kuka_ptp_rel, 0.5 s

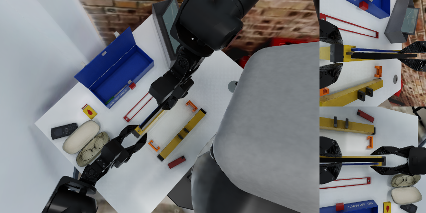R joints 90 -135 -84 -135 -81 59 0, 271 -6 168, 0 44 -90, 100 1 0, 10. L joints 111 107 62 -111 38 -12 -26, 273 111 76, 0 -83 -56, -100 0 0, 37. Camera 183 100 854, 13 -14 -98, -72 -69 0

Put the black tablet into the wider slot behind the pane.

R: PTP_REL {A1 1.43, A2 -0.20, A3 1.32, A4 0.52, A5 2.49, A6 -1.02, A7 0.11}
R: GRIP(0.0)
